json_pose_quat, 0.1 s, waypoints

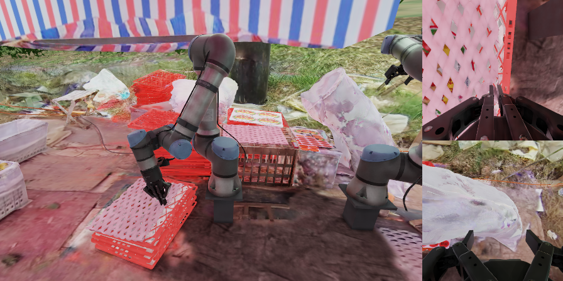R 372 -537 618, 50 0 -87, 0 -100 0, 87. L -116 566 180, -6 -28 -96, -18 -94 29, 8. Camera -866 293 791, 92 8 -39, 9 -100 0
{"right": {"position": [0.372, -0.537, 0.618], "rotation": [0.000, -0.966, 0.002, -0.259], "gripper": 0.087}, "left": {"position": [-0.116, 0.566, 0.180], "rotation": [0.146, 0.984, -0.096, -0.017], "gripper": 0.008}}

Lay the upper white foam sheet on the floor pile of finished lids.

{"left": {"position": [-0.106, 0.542, 0.167], "rotation": [0.145, 0.985, -0.096, -0.018], "gripper": 0.000}}
